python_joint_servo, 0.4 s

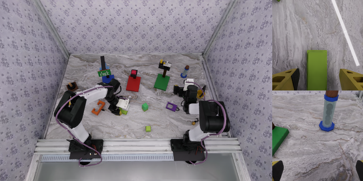R joints -3 88 21 41 2 -1, 379 -331 70, 89 -9 -45, -8 -100 4, 93. L joints -31 98 56 -45 28 81, 220 95 37, -17 -43 -89, -94 35 2, 51. Camera -169 -1 957, 50 0 -86, 0 -100 -1
right.servo_j([-0.053, 1.540, 0.359, 0.721, 0.039, -0.017])
right.gripper.move(0.093)
left.servo_j([-0.535, 1.708, 0.985, -0.780, 0.483, 1.405])
left.gripper.move(0.051)

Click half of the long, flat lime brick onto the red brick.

left.servo_j([-0.538, 1.708, 0.981, -0.760, 0.478, 1.403])
left.gripper.move(0.052)
